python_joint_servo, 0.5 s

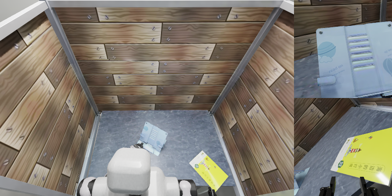R joints -71 2 47 -87 74 3 67, 40 -492 70, 98 -6 -20, -19 -70 -69, 44. L joints 20 18 30 -101 0 -3 -3, 380 -3 30, 79 -57 -22, -59 -80 -7, 4. Camera -86 -48 1173, 66 0 -75, 1 -100 0
right.servo_j([-1.241, 0.036, 0.824, -1.519, 1.291, 0.060, 1.171])
right.gripper.move(0.044)
left.servo_j([0.341, 0.314, 0.532, -1.764, -0.002, -0.060, -0.052])
left.gripper.move(0.004)

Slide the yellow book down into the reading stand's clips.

right.servo_j([-1.259, 0.011, 0.768, -1.509, 1.432, 0.070, 1.150])
right.gripper.move(0.045)
left.gripper.move(0.000)
